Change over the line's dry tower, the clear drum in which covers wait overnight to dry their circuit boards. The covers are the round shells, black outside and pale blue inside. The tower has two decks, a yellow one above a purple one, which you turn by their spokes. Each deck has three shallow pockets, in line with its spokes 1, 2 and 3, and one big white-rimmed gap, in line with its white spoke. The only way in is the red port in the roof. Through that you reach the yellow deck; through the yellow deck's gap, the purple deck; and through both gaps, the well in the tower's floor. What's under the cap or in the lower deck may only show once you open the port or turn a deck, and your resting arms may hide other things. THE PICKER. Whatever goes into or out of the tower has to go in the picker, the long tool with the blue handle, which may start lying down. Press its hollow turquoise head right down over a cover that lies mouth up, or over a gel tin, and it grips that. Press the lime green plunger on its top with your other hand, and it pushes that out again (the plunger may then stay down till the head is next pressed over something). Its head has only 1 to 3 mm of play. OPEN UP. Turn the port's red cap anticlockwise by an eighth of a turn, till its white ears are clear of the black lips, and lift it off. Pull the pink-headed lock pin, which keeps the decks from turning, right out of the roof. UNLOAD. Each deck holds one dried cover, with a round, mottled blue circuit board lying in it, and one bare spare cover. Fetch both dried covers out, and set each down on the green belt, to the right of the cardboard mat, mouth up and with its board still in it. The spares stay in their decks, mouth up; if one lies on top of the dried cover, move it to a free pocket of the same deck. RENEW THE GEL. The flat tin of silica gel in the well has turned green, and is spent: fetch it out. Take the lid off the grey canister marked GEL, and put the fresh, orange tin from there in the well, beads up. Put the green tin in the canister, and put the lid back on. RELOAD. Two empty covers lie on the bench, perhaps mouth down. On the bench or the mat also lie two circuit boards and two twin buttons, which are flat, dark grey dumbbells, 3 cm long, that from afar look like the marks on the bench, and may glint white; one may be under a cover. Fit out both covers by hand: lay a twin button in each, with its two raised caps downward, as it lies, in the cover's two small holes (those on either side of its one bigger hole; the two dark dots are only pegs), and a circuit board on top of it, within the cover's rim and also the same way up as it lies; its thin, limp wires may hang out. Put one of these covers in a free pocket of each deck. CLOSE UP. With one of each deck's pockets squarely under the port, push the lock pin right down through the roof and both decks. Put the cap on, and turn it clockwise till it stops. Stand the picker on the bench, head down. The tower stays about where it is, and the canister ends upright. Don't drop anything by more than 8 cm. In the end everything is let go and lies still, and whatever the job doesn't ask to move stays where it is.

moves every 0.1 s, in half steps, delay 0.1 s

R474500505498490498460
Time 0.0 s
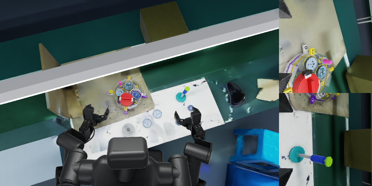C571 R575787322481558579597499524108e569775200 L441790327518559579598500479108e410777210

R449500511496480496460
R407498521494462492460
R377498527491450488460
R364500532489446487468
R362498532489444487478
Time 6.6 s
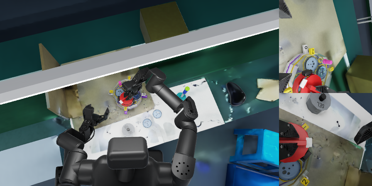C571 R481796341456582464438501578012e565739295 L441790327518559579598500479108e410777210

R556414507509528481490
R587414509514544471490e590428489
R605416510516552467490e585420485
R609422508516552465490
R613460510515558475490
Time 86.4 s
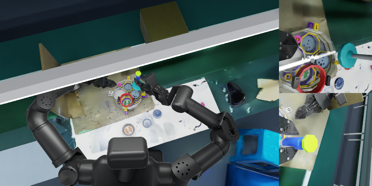C571 R503757365442551564574500567024e604727273 L465796366566574511513503401000e395696297

R596522599498502502490 L618438532505480478500e517502511
R581566582 L616440534505480478500e521510513
R566590570 L618442532503478478500
R540622542 L620442529505478478500
R530634530 L620442527505480478500
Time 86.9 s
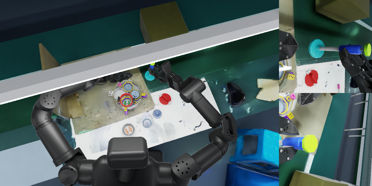C571 R524771386443551564575500566024e603731272 L494780376574560530535503406000e401696300

R519626521e470564498 L608466526503486482500
R515614515500498500490e466564498 L598486527501490488500
R505578512 L569508524500494494500
R502554508 L551518517
R498518506 L525514511
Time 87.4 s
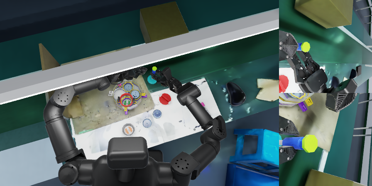C571 R528799390443552564574500567024e597743272 L516775383577550539545500411000e412700306

R498502504 L512504501
R496492504 L504498500
R496492504 L504498498
R496490504 L504498498
R496490504 L504498498
R498492502 L504500498
R498494502
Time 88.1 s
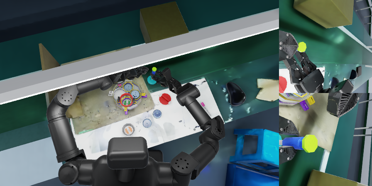C571 R528801390442551564574500567024e596745272 L518777384577550539545500411000e415702307

R498496502
hold
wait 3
L517502509
L535506518
L551510525
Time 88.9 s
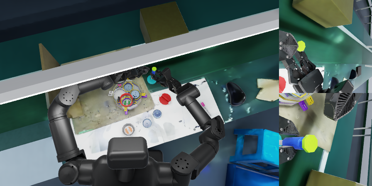C571 R528800391442551564574500567024e596745272 L521777385577550539545500411000e418703307

L558514531
L543520524
L523524515e524538503
R500496500 L505530510e506538500
R500494500 L500528506
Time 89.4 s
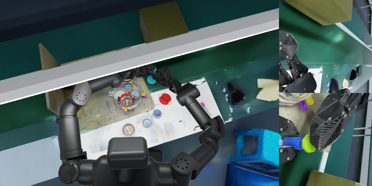C571 R528800391442551564574500567024e596745272 L531781390577550539545500411000e429709309

R500492500 L496518504
R500486502 L494514500
R498486502 L494510500
R498488502 L494510500
R498488502 L492496500
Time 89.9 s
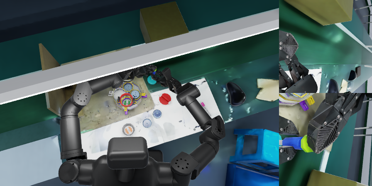C571 R528801390443552563574500567024e596744272 L532782390578549539545500411000e429713309

R498488502 L492482498
R498490504 L494472500
R500494502 L498468502e484492499
L498480502e486502499
R502506498 L498488504
